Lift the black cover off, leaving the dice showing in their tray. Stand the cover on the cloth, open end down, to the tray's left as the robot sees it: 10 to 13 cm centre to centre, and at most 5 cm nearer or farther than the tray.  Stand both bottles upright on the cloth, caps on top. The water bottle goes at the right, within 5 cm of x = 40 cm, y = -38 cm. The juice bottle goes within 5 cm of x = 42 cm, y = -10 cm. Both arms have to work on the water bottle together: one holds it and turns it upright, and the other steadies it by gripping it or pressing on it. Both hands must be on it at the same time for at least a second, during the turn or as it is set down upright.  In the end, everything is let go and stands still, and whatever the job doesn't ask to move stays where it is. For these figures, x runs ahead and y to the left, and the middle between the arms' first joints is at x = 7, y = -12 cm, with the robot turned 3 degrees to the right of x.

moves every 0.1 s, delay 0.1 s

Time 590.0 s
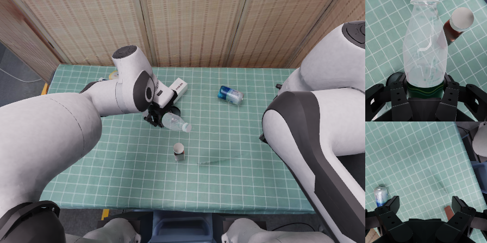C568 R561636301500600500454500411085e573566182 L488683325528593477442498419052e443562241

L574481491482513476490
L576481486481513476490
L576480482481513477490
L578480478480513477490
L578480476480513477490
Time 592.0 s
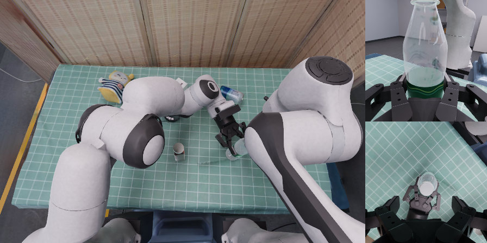C568 R560653299501600499428499431085e570565183 L559697297545518412411495454052e465611287

R500505506 L507484505498499493490
R501505504 L506484504498499493490
R501504503 L504486503498499494490
R500503502 L501490502498499496490
L499495501
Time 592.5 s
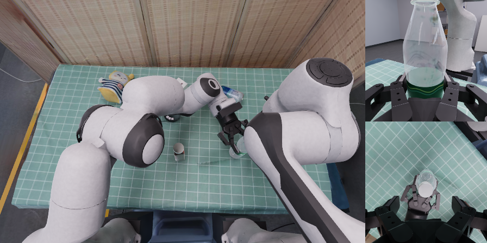C568 R560654301500600500426500433085e569565183 L561693299546515412411500454052e464612288

hold
hold
L500501498
L501500498
hold
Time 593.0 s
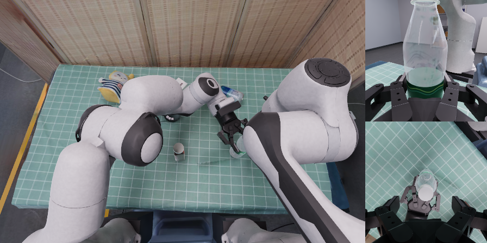C568 R560655301500600500427500432085e568565184 L561693299546513412412500453052e464612288

hold
hold
hold
R501509500500500500483
R501519501500501500483
R501527500500501500473
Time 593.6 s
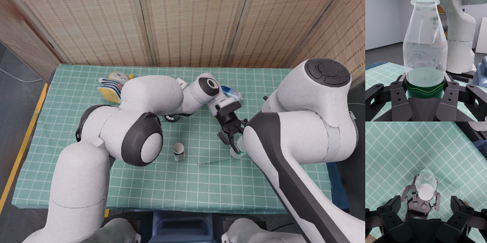C568 R560655301500600501427500432072e568564184 L561693299546513412412500453052e464612288

R501532499499500500482
R501526499499500500483
R501519499499500500492
R501511500500500500489
R501506500
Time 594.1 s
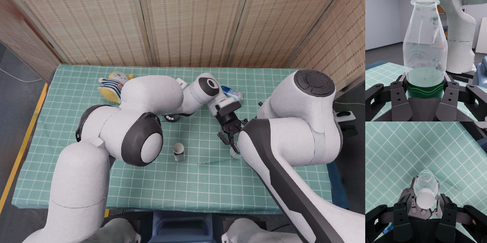C568 R560664301500600500427500432046e568563187 L561693299546513412412500453052e464612288

R501504500500500500460
R501503500500500500460
R501503499500500500461
R501503499500500500470
R501503499500500500471
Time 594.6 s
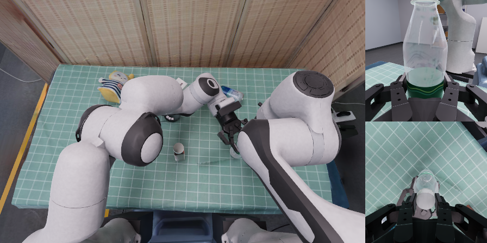C568 R560664301500600500427500432030e568563187 L561693299547513413412500453052e464612288

R501503499500500500471
R501502499500500500471
hold
L499498499
L499498500
L499498500
R500504500 L500502501
R500508500 L501505501
R500512500 L502509501
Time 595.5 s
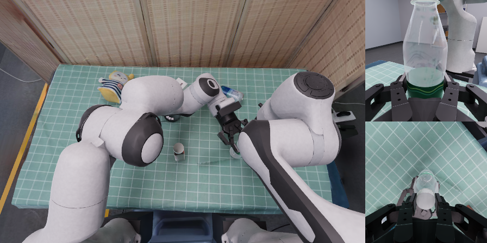C568 R560665301499600501427500432030e568563188 L561694299547514413412500453052e464613288

R500515500 L502512501
R500516500 L502513500
R500516500 L503513500
R500514500 L503511500
R500511501 L503509501
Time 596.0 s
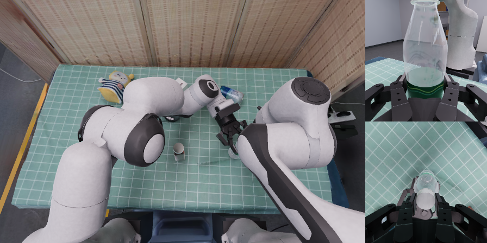C568 R560668301499600501427500432030e568563188 L561697299547515413412499452052e465614288

R500510501 L503507501
R500510501 L503507501
R500510501 L503507501
R500510501 L503507501
R500510500 L503507501
R500510500 L503507501
R501510500 L503507501
R501510500 L503507501
R501509499 L503507500
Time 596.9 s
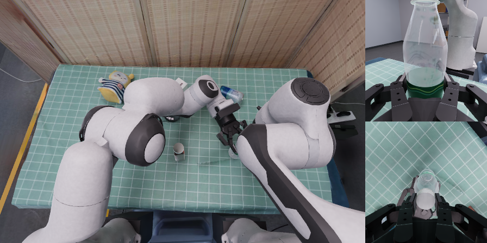C568 R560668302499600502427501432030e568563189 L561697299547513413412499453052e465615288

R501509498 L503507500
R500509498 L502507500
R500509498 L502507500
R500509498 L502507500
R500509498 L502507500
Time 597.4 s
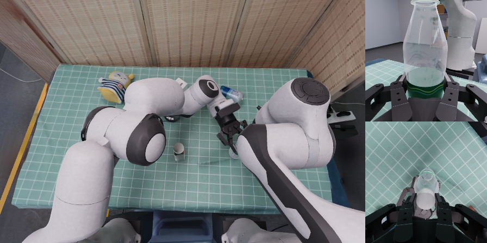C568 R560668302499600502427501432030e568563189 L561697299546513412411499454052e465616289

R500509498 L502507500
R500509498 L502507500501500500533
R500509498 L502507500501500500533
R500509498 L502507500501500501533
R500509498 L500506502502499501525
R500509497497501499540 L495499512502499501517
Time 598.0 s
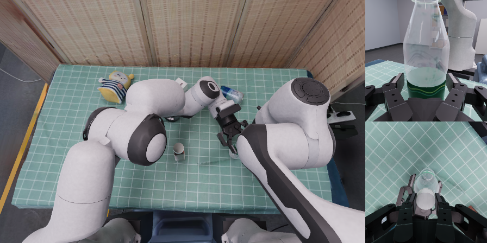C568 R560668302499600502427501432030e568562189 L562698298546512412411500454076e465618289

R500509497497501499540 L490491520502499501509
R500508497497501499540 L482480533
R501503500499501499540 L475472543
R501488504500501499539 L473464544
R501476504501501499530 L474461542
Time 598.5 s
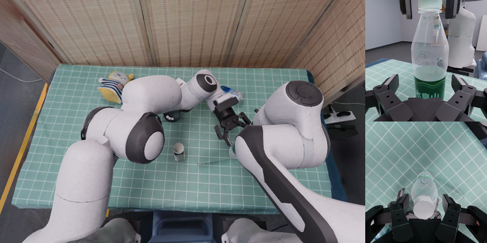C568 R560672300499600499427499432060e567562191 L559694307547514413412502453085e463618290

R500460504501500499522 L480465530498501502500
R500449500501500499513 L486470519498501503500
R499443498500500499505 L492481508498501503500
R499441495 L494488502498501503500
R498450494 L495493499498501502500
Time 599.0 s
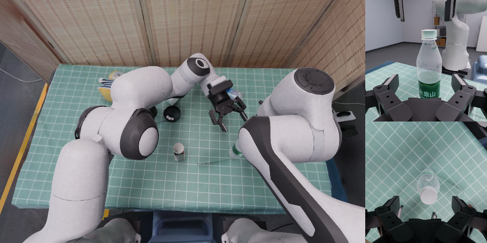C568 R561660303500600500427500432085e568563188 L554684317547514413412502452085e460618291

R498458493 L495494498498501502500
R497471493 L495494498498501502500
R497481492 L495494498498501502500
R497487492 L496495499
R497489492 L496496500
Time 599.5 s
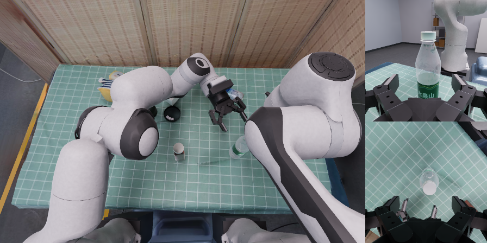C568 R561653303500600501427501432085e568564185 L553683317547513413412501453085e460618291

R497488492 L497497501
R497488492 L497497501
R497489494 L498498501
R498491496 L499499500
R498495497
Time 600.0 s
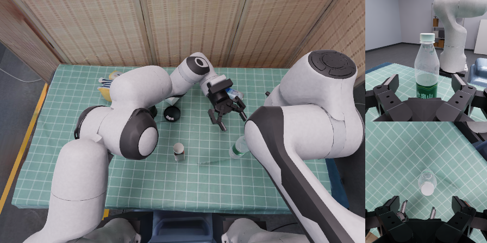C568 R560650302501600500427501432085e568565184 L552682317546513412412500453085e460618291

R499499498
hold
R500502500
R500503500
R500503501
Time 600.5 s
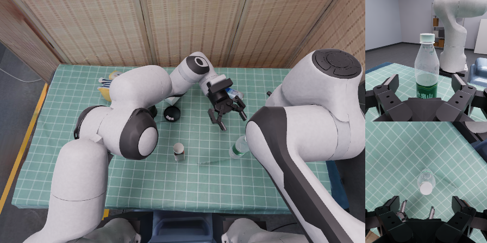C568 R560649301500600500426500432085e568565183 L552682317546513412412500453085e460618291

R500503501
R500503501
R500503501
R500502501
R500502501
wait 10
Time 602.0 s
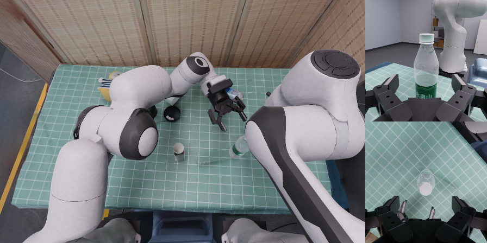C568 R560650301500600500427500432085e568565183 L552682317546513412412499453085e460617291

hold
hold
hold
hold
hold
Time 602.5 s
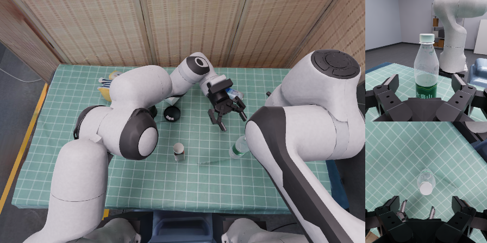C568 R560650301500600500427500432085e568565183 L552682317546513412412499453085e460617291

hold
hold
hold
hold
hold
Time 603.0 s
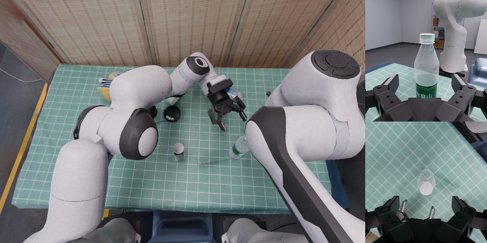C568 R560650301500600500427500432085e568565183 L552682317546513412412500453085e460617291

done
